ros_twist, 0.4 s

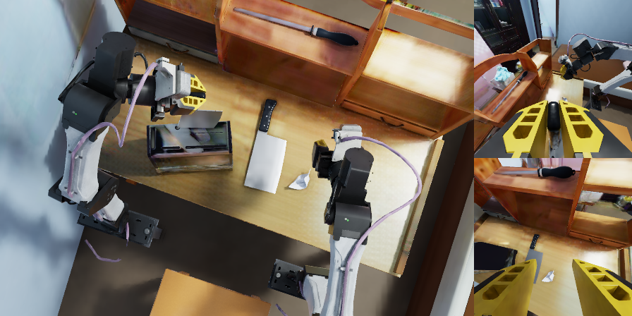R 320 -199 299, 71 26 -66, 29 -96 -6, 50. L 278 98 511, 30 -89 -35, -95 -32 1, 15. Camera 12 -63 1507, 17 5 -98, 31 -95 0

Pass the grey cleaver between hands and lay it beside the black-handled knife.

right_twist: {linear: {x: 0.003, y: 0.000, z: -0.001}, angular: {x: -0.01, y: 0.00, z: -0.01}}
right_gripper: {position: 0.050}
left_twist: {linear: {x: 0.001, y: -0.001, z: -0.002}, angular: {x: 0.00, y: 0.00, z: 0.00}}
left_gripper: {position: 0.000}
